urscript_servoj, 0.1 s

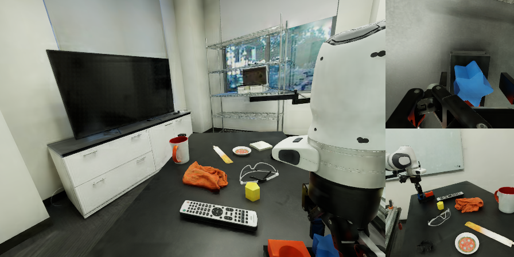R joints 5 1 32 -163 -3 163 31, 281 221 49, -2 0 -100, -14 99 0, 69. Camera 425 455 360, 28 -92 -28, -96 -25 -12
servoj([0.0826, 0.0143, 0.5611, -2.8493, -0.0487, 2.8378, 0.5464])
rq_move(53)

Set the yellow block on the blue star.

servoj([0.0859, -0.0337, 0.5743, -2.8466, 0.0297, 2.7918, 0.4776])
